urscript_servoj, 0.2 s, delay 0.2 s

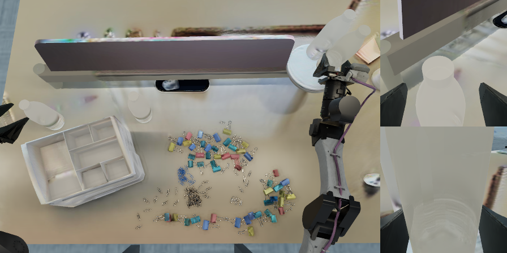R joints -13 151 129 34 -2 1, 729 -468 235, 96 -18 21, -19 -98 -1, 59. L joints 37 136 110 25 77 1, 555 516 218, 76 -65 0, -65 -76 -1, 66. Camera 316 -3 1002, 24 -1 -97, 0 -100 1
servoj([-0.2242, 2.6338, 2.2584, 0.5875, -0.0320, 0.0137]) # right
rq_move(82) # right
servoj([0.6385, 2.3667, 1.9242, 0.4353, 1.3479, 0.0219]) # left
rq_move(61) # left

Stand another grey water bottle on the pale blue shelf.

servoj([-0.2091, 2.6515, 2.2748, 0.5720, -0.0308, 0.0246]) # right
rq_move(136) # right
servoj([0.6083, 2.4206, 1.9710, 0.4264, 1.3092, 0.0196]) # left
rq_move(62) # left
